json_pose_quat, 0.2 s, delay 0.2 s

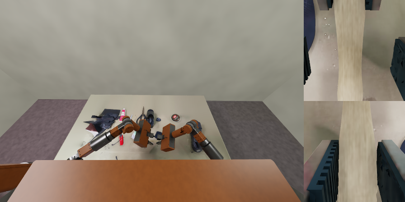R 329 -43 125, 8 50 -86, 99 -16 0, 21. L 337 8 134, -7 -49 -87, -99 17 -1, 49. Base. Camera 58 -1 893, 65 1 -76, 0 -100 -1
{"right": {"position": [0.329, -0.043, 0.125], "rotation": [0.168, -0.736, -0.625, -0.198], "gripper": 0.021}, "left": {"position": [0.337, 0.008, 0.134], "rotation": [0.192, 0.621, -0.740, 0.169], "gripper": 0.049}, "base": [0.000, 0.000, 0.000]}

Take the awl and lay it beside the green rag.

{"right": {"rotation": [0.168, -0.736, -0.625, -0.199], "gripper": 0.004}, "left": {"position": [0.336, 0.008, 0.123], "rotation": [0.192, 0.622, -0.740, 0.168], "gripper": 0.048}}
